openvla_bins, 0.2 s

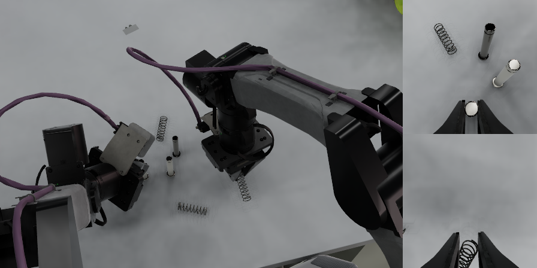R 64 68 867, 7 64 77, 87 -41 27, 16. L -108 58 867, 45 -17 88, 81 50 -32, 10. Camera 815, 0 -53 -85

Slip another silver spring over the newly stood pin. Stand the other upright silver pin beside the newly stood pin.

125 120 122 146 111 135 0 127 126 124 129 129 129 0
